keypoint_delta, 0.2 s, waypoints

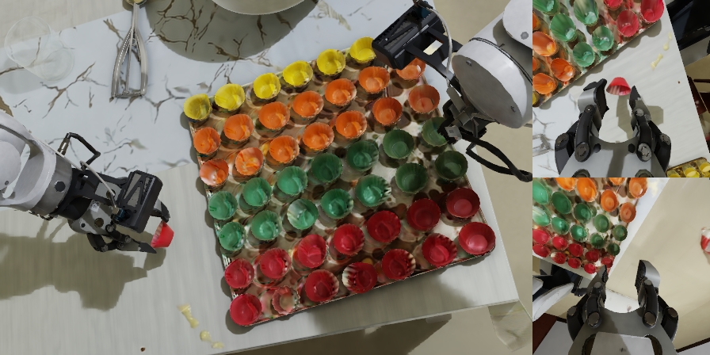R 39 722 295, -17 97 20, 77 0 64, 51. L -383 804 206, 49 85 -20, -33 -3 -94, 35. Camera 874, -25 92 31, 96 27 0

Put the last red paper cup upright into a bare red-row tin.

R500500500497500497504500503 L586466453447525521435529515
